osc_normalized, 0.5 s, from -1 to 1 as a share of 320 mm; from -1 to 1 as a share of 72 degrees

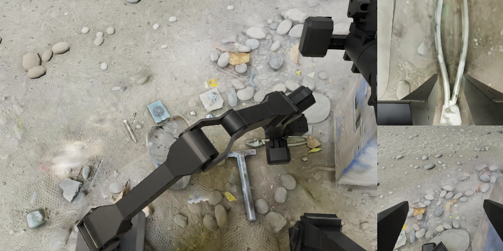R 359 -239 383, 86 -3 -51, -3 -100 1, 86. L 295 -207 -71, 1 -20 -98, -100 -7 0, 23. Camera -39 28 881, 36 2 -93, 3 -100 -1

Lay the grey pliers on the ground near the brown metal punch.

[0.000, 0.000, 0.000, 0.000, 0.000, 0.000, -1.00, -0.002, 0.003, 0.073, 0.000, 0.000, 0.000, 1.00]
